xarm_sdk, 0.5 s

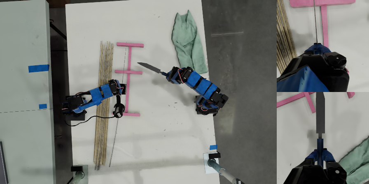R 146 -135 111, 13 17 -98, 90 -44 4, 15. L 85 86 57, 5 -14 -99, -15 -98 13, 3. Camera 27 24 809, 6 -1 -100, -2 -100 1
right.set_servo_cartesian([146.0, -135.1, 110.7, 177.8, -12.3, 64.4])
right.set_gripper_position(107)
left.set_servo_cartesian([84.9, 85.9, 57.4, 172.7, -4.0, -8.3])
left.set_gripper_position(18)

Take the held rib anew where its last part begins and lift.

right.set_servo_cartesian([104.8, -111.7, 105.6, 179.6, -12.1, 65.1])
right.set_gripper_position(0)
left.set_servo_cartesian([11.6, 74.4, 72.9, 165.4, -4.9, -12.6])
left.set_gripper_position(0)
